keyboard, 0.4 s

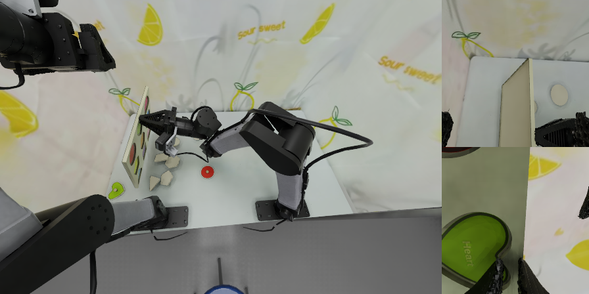R -219 323 270, -95 -31 -3, 31 -95 7, 14. L -268 167 285, -5 71 70, 99 -2 10, 94. Camera 586, 3 87 49, 100 -3 0

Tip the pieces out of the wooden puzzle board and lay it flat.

R> x14
